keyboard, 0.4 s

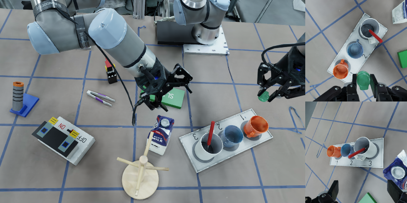R 121 516 310, 64 76 -10, -72 55 -42, 88. L 369 459 310, 0 100 0, -85 0 53, 27. Camera 772, 7 86 51, 100 -8 0

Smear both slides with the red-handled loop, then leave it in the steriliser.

R> d2 r1 i1 e1 L> x27
